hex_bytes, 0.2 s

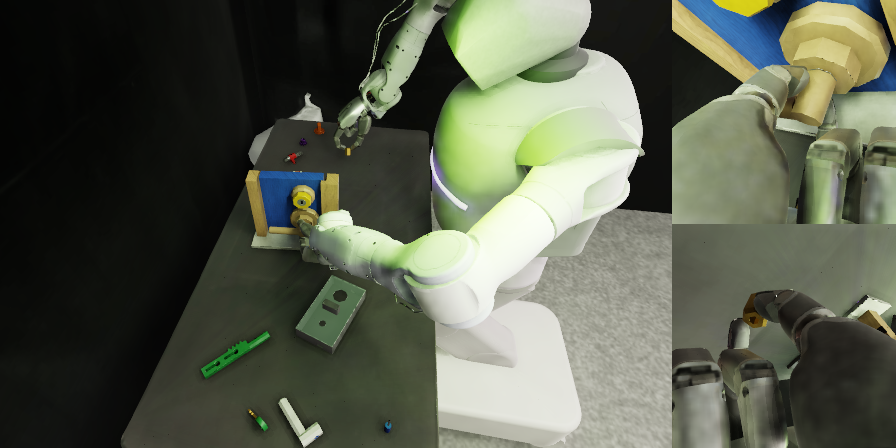R 41 750 1081, -3 97 -24, 96 -4 -28, 14, tips -47 -79 195, -46 -101 195, -29 -73 101, -9 -76 96, 11 -84 87. L -91 744 712, -32 12 94, 15 99 -7, 16, tips -42 84 192, -44 113 194, -23 80 98, -2 81 92, 15 86 84. Camera 826, 0 72 70, 100 0 0

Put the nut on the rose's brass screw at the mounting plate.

7697D582B7DF767800FFF800800800800800800800800800800800800800800800800800800800800800FFF800800800800800800800800800800800800800800800
